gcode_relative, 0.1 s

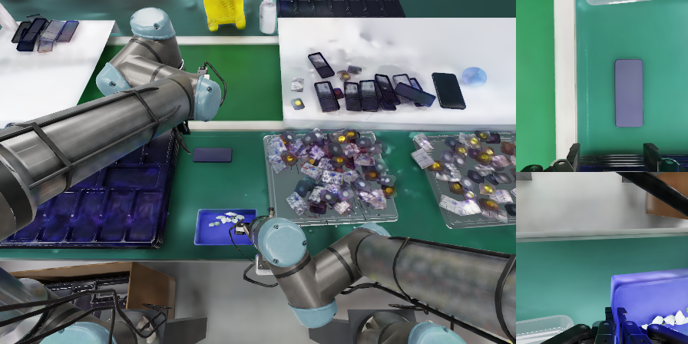R 282 6 32, 34 16 -93, 0 99 17, 7. L 571 207 124, 0 0 -100, -100 1 0, 70. Camera 79 1 763, 46 0 -89, 0 -100 0

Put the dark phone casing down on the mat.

T1 G91 G1 X0.2 Y0.2 Z0.4 A0.0 B0.0 C0.0 S0.0
T2 G91 G1 X0.0 Y0.0 Z0.0 A0.0 B0.0 C0.0 S70.1
